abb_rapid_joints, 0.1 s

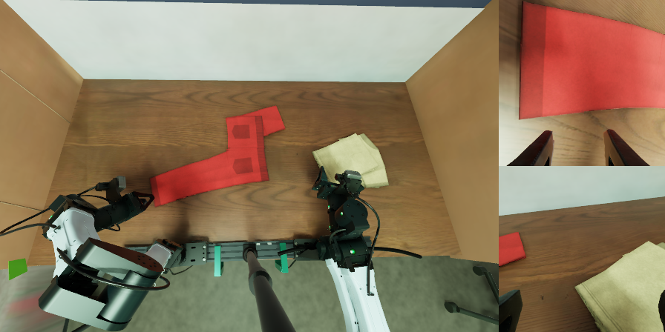R joints 6 12 6 -10 16 8, 241 -276 175, 94 -16 -29, -19 -98 -7, 87. L joints 57 78 42 -59 37 36, 180 349 105, 45 -36 -81, 28 -81 52, 33. Camera 65 30 785, 32 -4 -95, -3 -100 4
T_ROB_R: MoveAbsJ [6.5,11.7,6.4,-9.9,15.5,8.4], vmax, fine, tool0;
T_ROB_R: g_MoveTo 87.1;
T_ROB_L: MoveAbsJ [56.6,78.0,41.7,-58.9,36.7,35.6], vmax, fine, tool0;
T_ROB_L: g_MoveTo 32.7;

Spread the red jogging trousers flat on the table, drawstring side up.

T_ROB_R: MoveAbsJ [11.1,19.5,11.8,-13.0,19.8,11.1], vmax, fine, tool0;
T_ROB_R: g_MoveTo 80.2;
T_ROB_L: MoveAbsJ [54.4,68.0,39.0,-60.1,42.4,37.2], vmax, fine, tool0;
T_ROB_L: g_MoveTo 37.5;
